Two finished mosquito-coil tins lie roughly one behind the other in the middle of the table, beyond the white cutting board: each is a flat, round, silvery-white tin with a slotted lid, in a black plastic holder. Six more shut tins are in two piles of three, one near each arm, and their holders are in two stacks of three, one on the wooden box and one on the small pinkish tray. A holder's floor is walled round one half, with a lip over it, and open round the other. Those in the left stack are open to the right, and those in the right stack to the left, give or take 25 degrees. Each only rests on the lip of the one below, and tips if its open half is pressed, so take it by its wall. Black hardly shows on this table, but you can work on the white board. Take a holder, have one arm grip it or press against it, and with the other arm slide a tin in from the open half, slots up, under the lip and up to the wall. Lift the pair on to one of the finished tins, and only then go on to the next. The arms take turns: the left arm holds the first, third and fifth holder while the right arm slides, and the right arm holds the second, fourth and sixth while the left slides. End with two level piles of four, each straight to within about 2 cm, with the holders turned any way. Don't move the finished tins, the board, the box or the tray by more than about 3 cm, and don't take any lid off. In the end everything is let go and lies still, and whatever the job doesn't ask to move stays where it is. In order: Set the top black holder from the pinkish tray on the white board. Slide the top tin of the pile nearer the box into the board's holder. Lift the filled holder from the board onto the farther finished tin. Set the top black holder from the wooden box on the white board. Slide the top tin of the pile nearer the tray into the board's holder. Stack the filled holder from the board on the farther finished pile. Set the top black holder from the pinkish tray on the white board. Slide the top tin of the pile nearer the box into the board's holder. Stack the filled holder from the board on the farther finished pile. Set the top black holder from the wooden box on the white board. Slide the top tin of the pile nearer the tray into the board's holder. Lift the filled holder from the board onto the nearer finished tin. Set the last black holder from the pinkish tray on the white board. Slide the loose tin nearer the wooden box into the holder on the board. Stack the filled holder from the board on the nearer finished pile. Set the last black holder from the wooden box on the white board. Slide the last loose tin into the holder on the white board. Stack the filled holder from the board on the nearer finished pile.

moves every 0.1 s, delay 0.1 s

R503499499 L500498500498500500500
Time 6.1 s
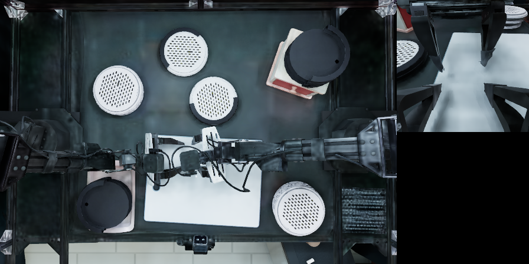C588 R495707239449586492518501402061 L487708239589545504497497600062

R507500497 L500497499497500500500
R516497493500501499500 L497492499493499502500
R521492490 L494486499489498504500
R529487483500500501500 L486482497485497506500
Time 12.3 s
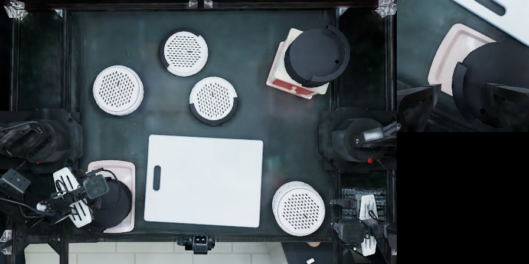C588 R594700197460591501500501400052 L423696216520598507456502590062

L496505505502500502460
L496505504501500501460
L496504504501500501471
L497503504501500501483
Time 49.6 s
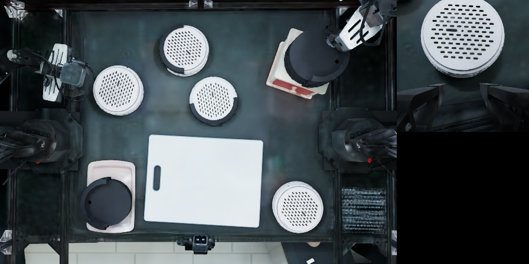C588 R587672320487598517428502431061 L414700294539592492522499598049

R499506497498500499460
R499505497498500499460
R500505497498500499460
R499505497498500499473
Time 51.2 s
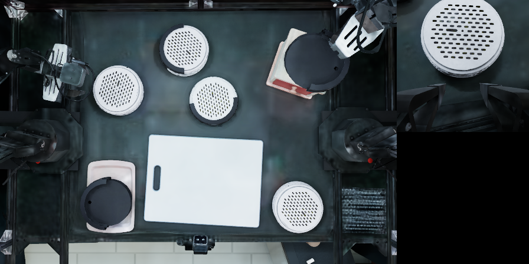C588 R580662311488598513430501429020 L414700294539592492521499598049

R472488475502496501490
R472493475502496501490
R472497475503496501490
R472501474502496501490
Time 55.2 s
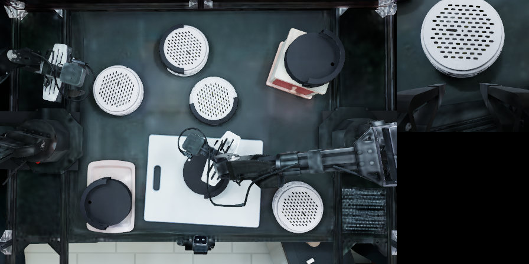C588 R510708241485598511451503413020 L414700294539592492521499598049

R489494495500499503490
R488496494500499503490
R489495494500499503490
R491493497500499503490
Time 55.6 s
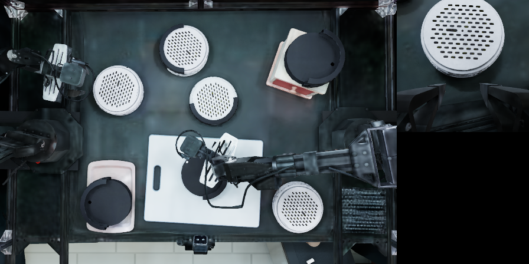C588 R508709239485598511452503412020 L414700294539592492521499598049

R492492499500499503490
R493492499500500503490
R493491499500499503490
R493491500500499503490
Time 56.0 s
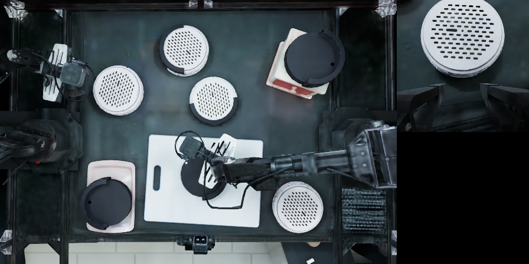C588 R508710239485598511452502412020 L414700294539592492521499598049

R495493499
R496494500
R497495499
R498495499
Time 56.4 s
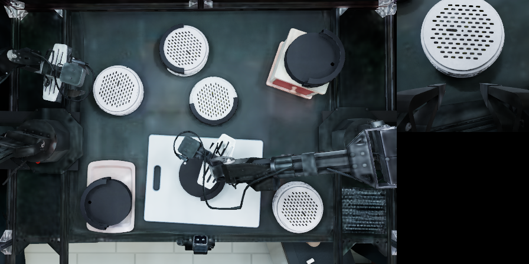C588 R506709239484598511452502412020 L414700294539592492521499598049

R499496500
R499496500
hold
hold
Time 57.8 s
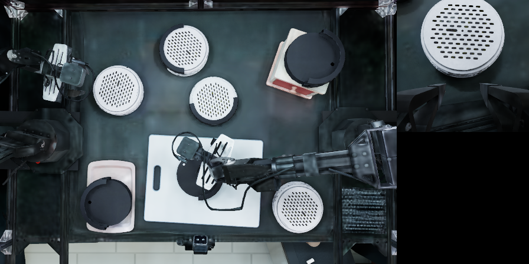C588 R505707238480597511453500412053 L414700294539592492521499598049

R506510501
R505508501
R503507501
R501508501
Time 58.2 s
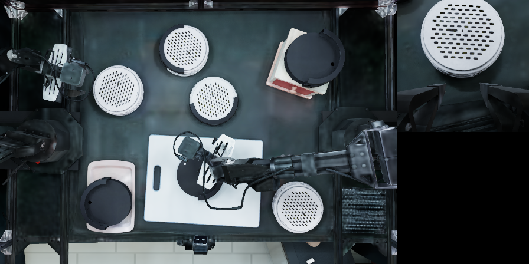C588 R506710239482598511453501412054 L414700294539592492521499598049

R500508500
R500507500
R500506501
R500506501
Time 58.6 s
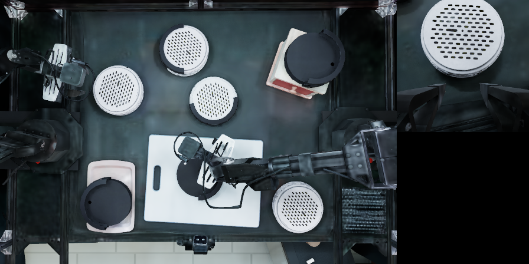C588 R506712239483598511453501412054 L414700294539592492521499598049

R499506501
R500507500
R500500500
R500500500 L500500500
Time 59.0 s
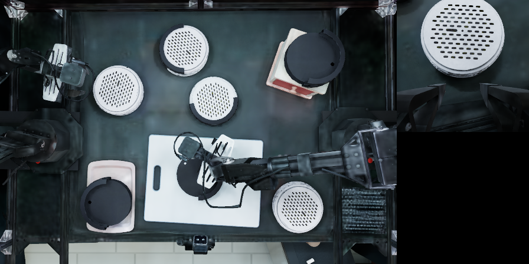C588 R506713238482598511452501412054 L414700294539592492521499598049

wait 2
R500496500
R499491501500500501500
R493478505501499503500
R487465510502498505500 L501499502
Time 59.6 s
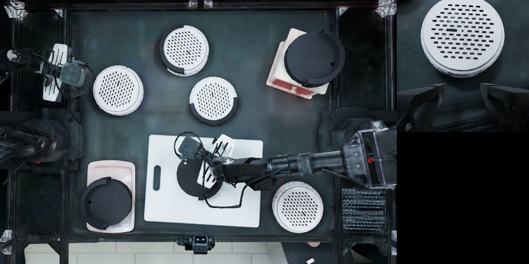C588 R506713239483598511452502412054 L414700294539592492521499598049

R486467509501498505500 L501499502
R479470517502498507500 L500499502
R472472525502497508500 L500498502
R472473526502497509500 L501498502
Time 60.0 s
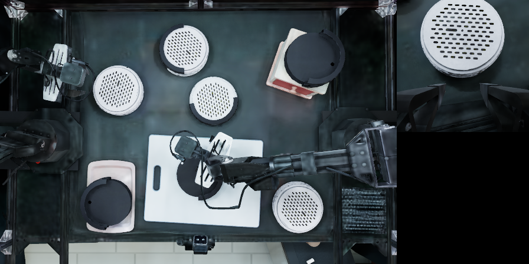C588 R503706241480597513455503411054 L414700294539592492521500598049

R470480529502498509460 L500499501501501500500
R466485530503497509460
R464489532503497509467
R464493536503497508486
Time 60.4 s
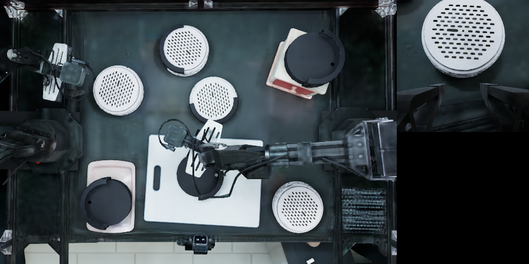C588 R494702250472595514459502409016 L414700294539592492521500598049

R465493536503497508500
R464493535503498509500
R464493534503497509500
R464493534502497509500
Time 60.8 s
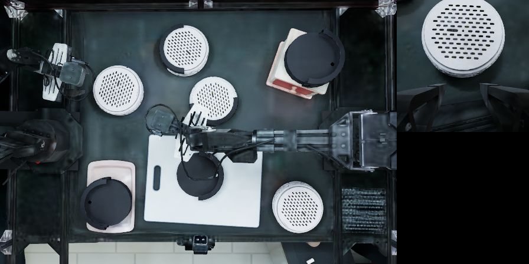C588 R483702261465592516462502407005 L414700294539592492522499598049

R464492535502497509500
R464491536502497509500
R465491534502497509500
R468490531502498509500
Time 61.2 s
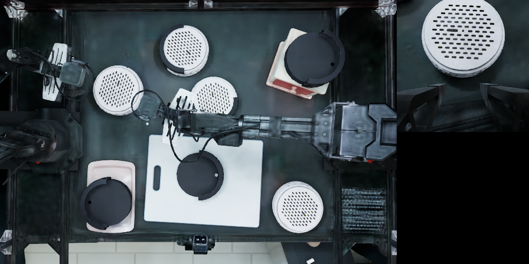C588 R472702271457589517467502406005 L414700294539592492522499598049

R475489524502499508500
R479489521502499507500
R481489519501499506500
R482489518501499506500
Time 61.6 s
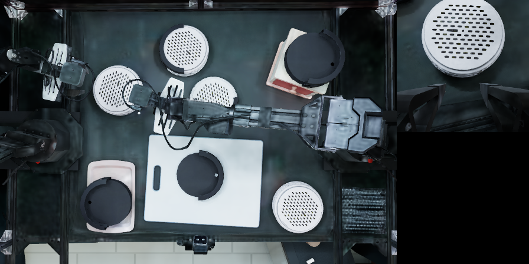C588 R465703278452586517469502405005 L414700294539592492522499598049

R485488518501500505500
R486488515501500505500
R488489512501500505500
R491489510501500504500
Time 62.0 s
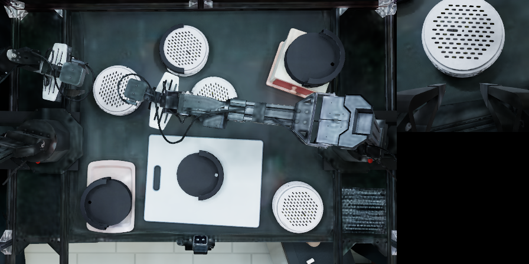C588 R462703281450585517470501405005 L414700294539592492522499598049

R490487511501500504500
R490488512501500504500
R490489513501500504500
R492488512501500504500
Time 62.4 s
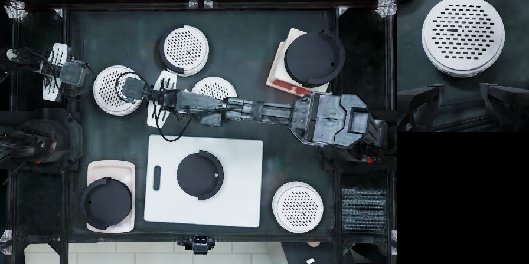C588 R460703282449584517471501404005 L414700294539592492522499598049

R494488510501500504500
R494487507501500504500
R495487508501500503500
R496488508501500503500
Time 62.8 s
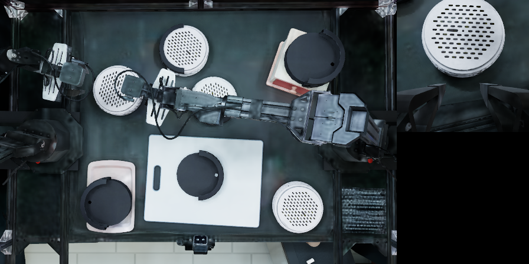C588 R459703283448584517471502404005 L414700294539592492522499598049

R496489508501501503500
R496490506500501503500
R497491503
R498493501
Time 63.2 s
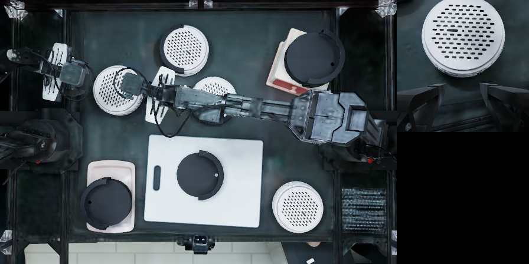C588 R458701285447583517471501404005 L414700294539592492522499598049

R499494500
R499496500
R500496500
R499495500
R500496500
R500496500
R500497500
hold
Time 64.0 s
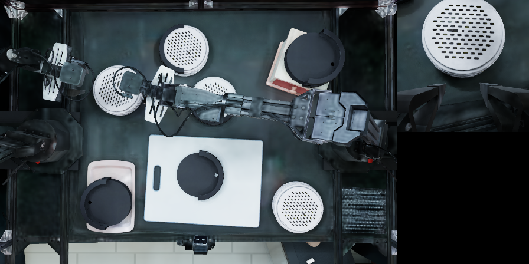C588 R458700285446582517471501404005 L414700294539592492522499598049

hold
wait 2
R500510500 L500510500
R499519500501500500500 L500519500
R501523500 L501520498
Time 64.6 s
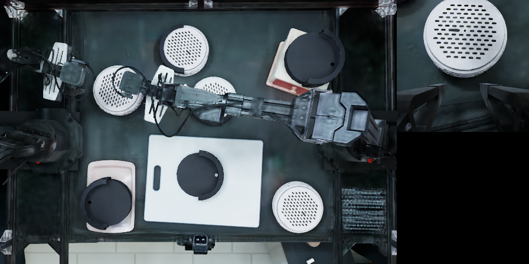C588 R457700285445581518471501404005 L414701295539592494522497597049

R503526500 L501517495
R505526499499500496500 L506511493
R505523498499500496500 L511507492
R504522498499500496500 L513505490
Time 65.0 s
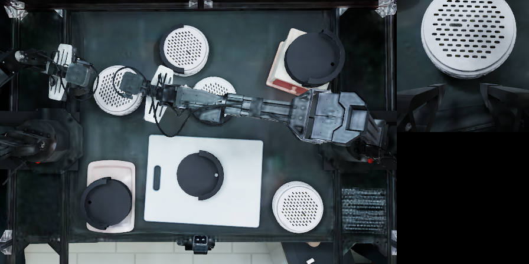C588 R456701286443580518472502404005 L416705296539592494522497598049

R504521499499500496500 L513504491
R503520498499500496500 L510504492
R503520498499500496500 L509503493
R502515499 L506503494
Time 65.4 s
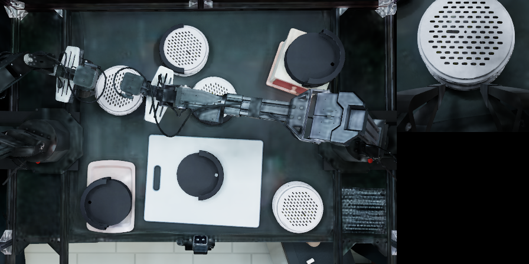C588 R457702286444581518471502404005 L419705294539592494522497597049

R500513500 L508501493
R497511499 L511500493
R497511500 L512500492
R496510501 L512499492
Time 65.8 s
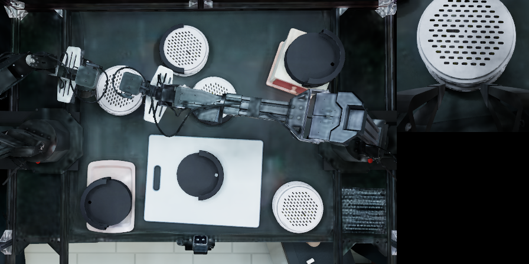C588 R456701286444581518471502404005 L420706294538592494521498598049

R498511499 L508499495
R500511499 L505499498
R501512499 L503499499
R501512500 L503500499
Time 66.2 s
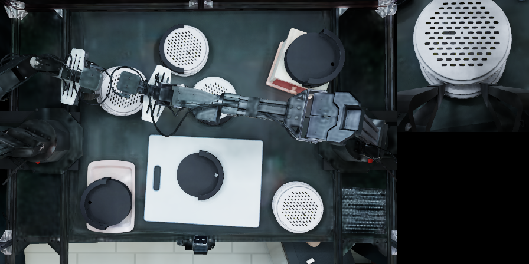C588 R455701286444581518471502404005 L423706292539592492522499598050

R501512499 L502499499
R501511499 L502500499
R502511499 L502499499
R502511500
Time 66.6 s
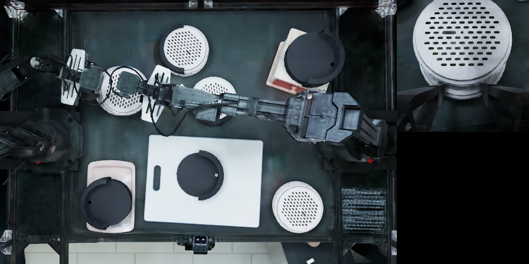C588 R455701286444581518471502404005 L423705292539592492522499598050

R503510500
R503510500
R502510499
R503510500
R503501500 L496500501
R503492499 L491501502
R503483500 L482500504
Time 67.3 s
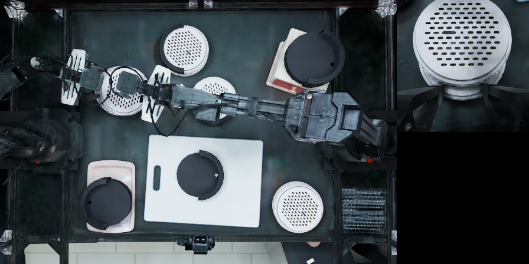C588 R455701286445582518471502404005 L423705292539592492522499597050

R502478500 L476500506
R501477500 L479500505
R503480499 L486496501
R505482499501500503500 L491492499
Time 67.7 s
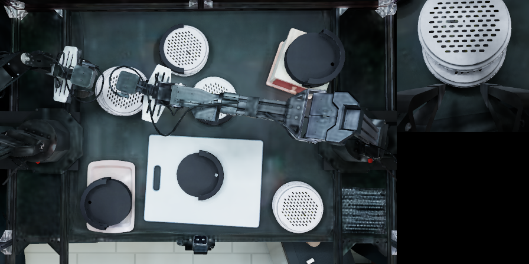C588 R457700286448584517471502404005 L418704294540591492522498597050

R508486498501500503500 L493490500
R509490499 L494490502
R507490499 L494492503
R507490498 L494495502
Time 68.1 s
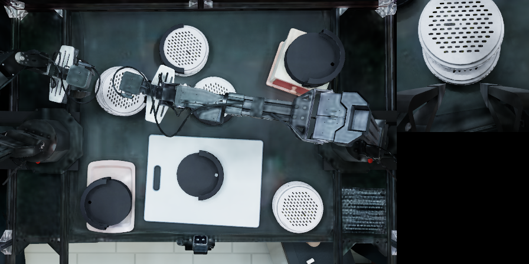C588 R459700285447583517472502404005 L417701293540591492524499597050

R507490498 L494496503
R508490499 L495497503
R505490498 L495498503
R503489500 L495500503
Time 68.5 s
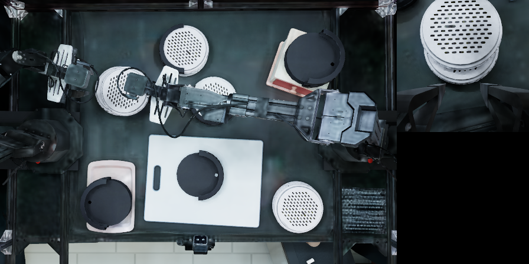C588 R462700285447583517472503404005 L417700293540591492524499597050

R500488499 L495500502
R501489500 L495500503
R501490500 L495501503
R500489499 L496501503
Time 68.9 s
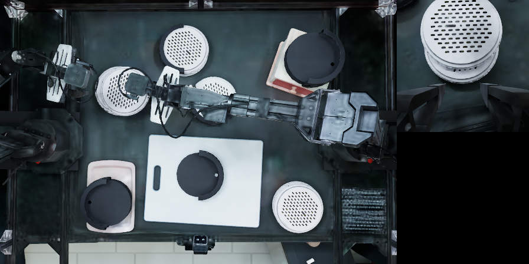C588 R462700285447583518472502404005 L417699293540592492523499597050

R500491500 L498500501
R500495499
hold
hold
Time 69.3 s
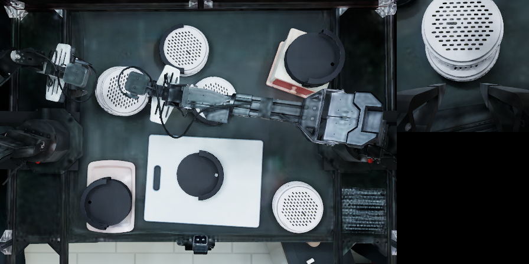C588 R462697285446582518471502404005 L416699294539592492522499597050

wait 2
R501502500 L503500500
R503504500 L506500500
R504514499 L510506499
R505521500 L513512498
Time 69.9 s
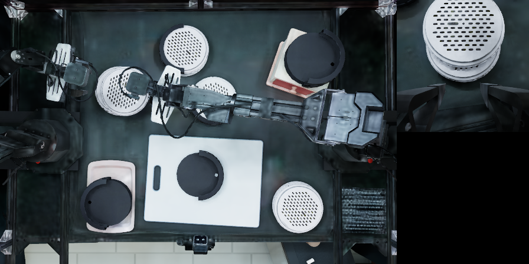C588 R463698285446582518471502404005 L417699294539592493521499598050

R503524500 L510517497
R502527500 L505522496
R502522499 L501517494
R502520500 L501510493
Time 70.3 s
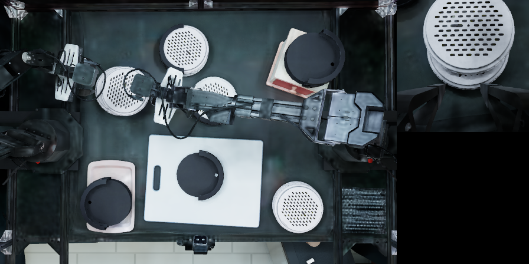C588 R463702284444581518471502404005 L420704295540592494521497598050

R502517500 L500506492
R503517500499500497500 L500505492
R502515499 L502505492
R502516500 L504505491
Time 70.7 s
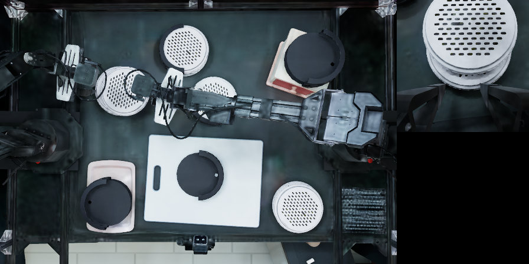C588 R463703284444581518471502404005 L420705295540592494521497598050

R502512501 L510503492
R501506500 L513503493
R499502501 L511502494
R499501502 L510501496
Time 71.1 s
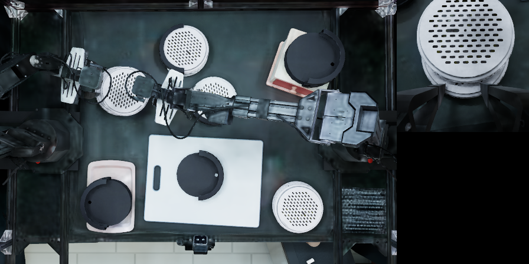C588 R464706284446582518471502404005 L423706293539592493522498598050

R497499502 L510501497
R496497502 L511500497
R496498502 L510500498
R495495501 L509498499
